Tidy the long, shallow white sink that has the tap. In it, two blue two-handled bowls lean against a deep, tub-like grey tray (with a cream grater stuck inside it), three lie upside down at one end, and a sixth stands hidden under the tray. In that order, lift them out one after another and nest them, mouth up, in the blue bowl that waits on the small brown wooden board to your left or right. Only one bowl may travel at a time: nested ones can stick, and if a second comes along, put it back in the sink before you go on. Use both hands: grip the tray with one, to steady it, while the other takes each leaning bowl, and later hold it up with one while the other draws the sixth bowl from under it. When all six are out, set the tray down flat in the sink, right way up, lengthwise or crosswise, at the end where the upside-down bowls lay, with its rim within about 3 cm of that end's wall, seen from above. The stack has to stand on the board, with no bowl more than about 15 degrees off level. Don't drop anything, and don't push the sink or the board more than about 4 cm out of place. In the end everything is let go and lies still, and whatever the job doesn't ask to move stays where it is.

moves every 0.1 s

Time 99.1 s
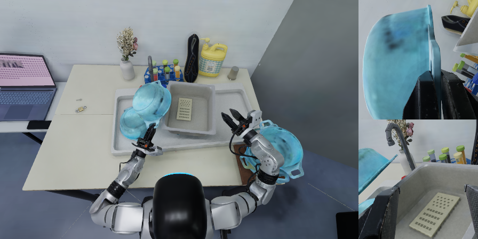C559 R550641344444501583579532553045e579667274 L481668342541467585551586508005e437684262

R461498514501496514500 L501493503499509485496
R460496513500497514500 L501493504498509484496
R457494512500497515500 L500493506497509483496
R458493510501496514500 L500493506497508484496
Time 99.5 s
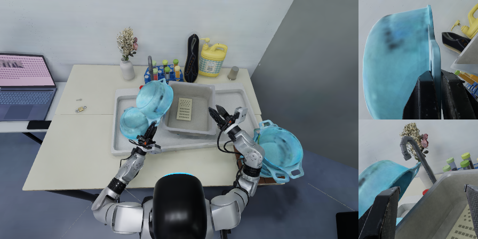C559 R538642350444492583570548552045e571674281 L482665343544461581564576502005e439685265

R458491509500497514500 L500493507496508483496
R456488508499497515500 L501494508495509482496
R460487506499497513500 L501495508495508484496
R459485502498496514500 L499493508495508482496
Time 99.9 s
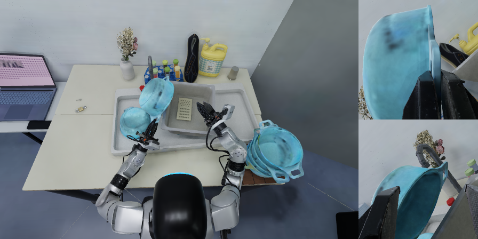C559 R526641354446486583560563550045e561678286 L483663346543457579576564493005e441685269

R456483501497495516500 L499490508495508480496
R462483498499495512500 L499492506496506483496
R463481496497495512500 L494486504497504482496
R459478494495494515500 L491481503497504479496
